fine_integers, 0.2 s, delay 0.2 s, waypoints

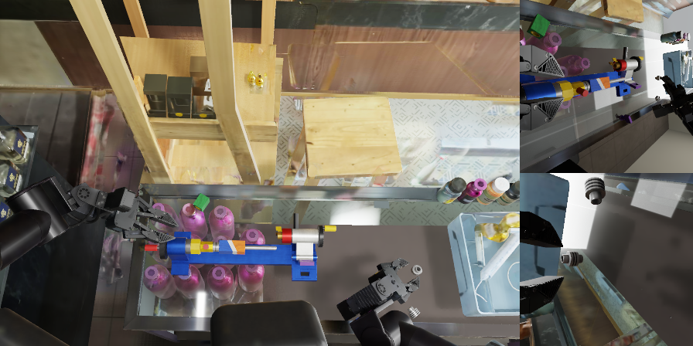R 305 -413 63, 38 -65 -65, 87 50 1, 40. L 376 225 171, -12 -76 -64, -99 16 0, 28. Camera 52 12 1342, 39 -1 -92, 2 -100 2
30478,-41274,6345,11774,20232,-5245,3982,37647,22456,17101,15396,-18128,7191,2772

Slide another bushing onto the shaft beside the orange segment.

30503,-42774,5345,11638,20177,-5452,4086,37704,22413,17002,15400,-18111,7204,2748
